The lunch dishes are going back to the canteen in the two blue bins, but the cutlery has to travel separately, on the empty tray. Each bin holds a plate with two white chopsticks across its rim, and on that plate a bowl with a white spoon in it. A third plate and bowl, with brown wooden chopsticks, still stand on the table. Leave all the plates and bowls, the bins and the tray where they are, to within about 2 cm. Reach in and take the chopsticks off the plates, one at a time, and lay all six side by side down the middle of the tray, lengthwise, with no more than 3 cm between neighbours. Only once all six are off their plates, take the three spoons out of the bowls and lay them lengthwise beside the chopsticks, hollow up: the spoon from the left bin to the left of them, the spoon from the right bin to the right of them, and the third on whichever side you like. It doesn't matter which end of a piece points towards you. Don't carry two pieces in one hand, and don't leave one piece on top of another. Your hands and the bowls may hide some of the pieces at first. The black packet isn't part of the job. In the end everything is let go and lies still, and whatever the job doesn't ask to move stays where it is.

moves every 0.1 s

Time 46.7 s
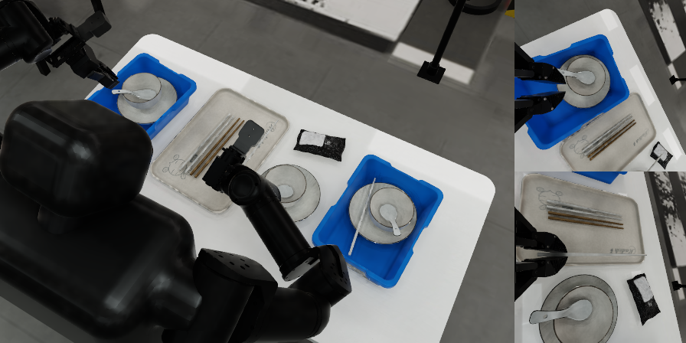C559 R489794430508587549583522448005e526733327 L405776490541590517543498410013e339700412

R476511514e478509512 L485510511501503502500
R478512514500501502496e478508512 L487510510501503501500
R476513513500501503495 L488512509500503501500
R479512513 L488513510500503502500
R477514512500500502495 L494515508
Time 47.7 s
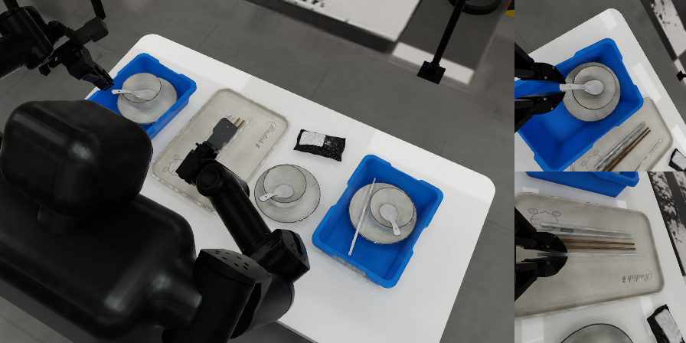C559 R471807442504586551580528447005e509737338 L399785496539591515537499407013e343703413

R494508501e500495508
R499506502
R498508502
R498509502
R498507502
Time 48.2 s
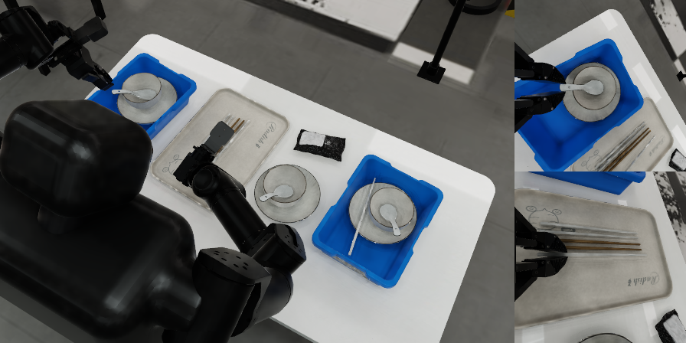C559 R469811442504586550580528447005e508736340 L399785496539591515537500407013e343703413

R499507501
R498507501
R498507501e500496506
R498505500e502495506
hold
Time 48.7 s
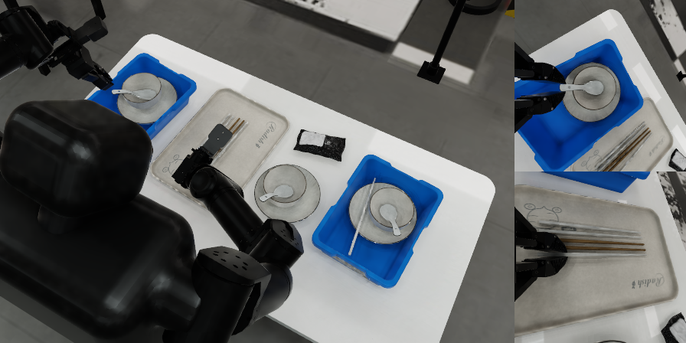C559 R468814443504586550580528447005e507735342 L399785496539591515537500407013e343703413

hold
hold
hold
R501500501500500500514
R501500501500500500509
R500500500500500500506
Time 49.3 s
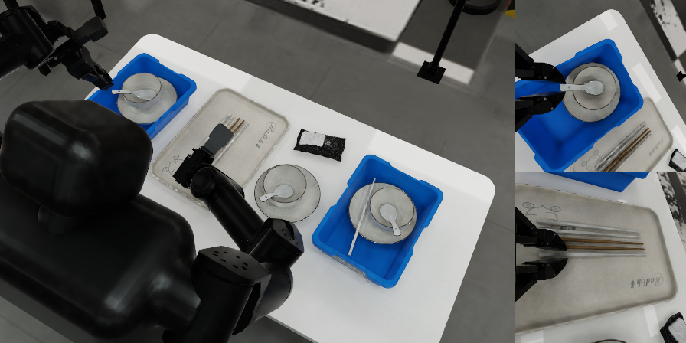C559 R469814443504586551580527447013e508735342 L399785496539591515537500407013e343703413

hold
hold
hold
R501492499
R503484497
R513474492500499499500
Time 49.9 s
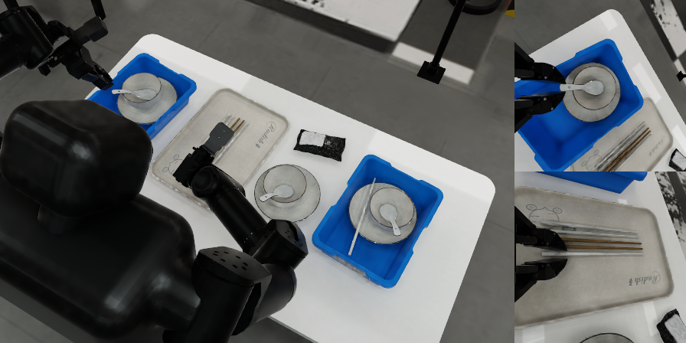C559 R470810441504587550580527447013e511734340 L399785496539591515537500407013e343703413

R521467487
R530463483500498498500
R532461479500497497500
R535461478500497496500
R534463478500497497500
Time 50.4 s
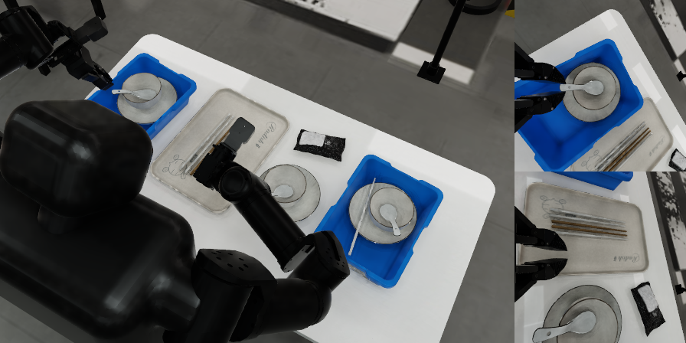C559 R486793430507587548583521449013e529730330 L399785496539591515537500407013e343703413

R531469480501497497500
R529474482501498497500
R524480484500498497500
R523483487500498497500
R522490486
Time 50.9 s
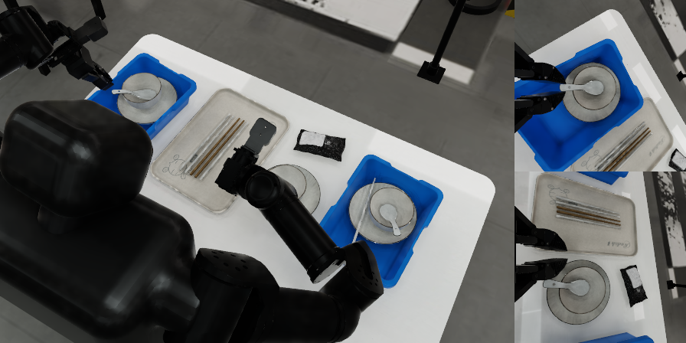C559 R500782420509587548586517452013e541723321 L399785496539591515537500407013e343703413

R524494485500499498500
R523499483500498498500
R523501483500498498500
R524502483
R524501484500499498500e508494479
